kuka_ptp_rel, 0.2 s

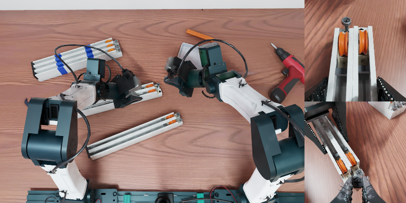R joints 18 107 64 -9 -44 -40, 384 -11 112, 22 80 -56, 96 -27 -1, 11. L joints -6 111 56 -12 48 59, 367 99 44, 20 -74 -64, -97 -26 0, 42. Camera 21 10 900, 34 4 -94, 1 -100 -4

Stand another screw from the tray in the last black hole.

R: PTP_REL {A1 0.41, A2 1.37, A3 -0.78, A4 4.58, A5 -1.52, A6 0.78}
R: GRIP(0.0)
L: GRIP(0.0)
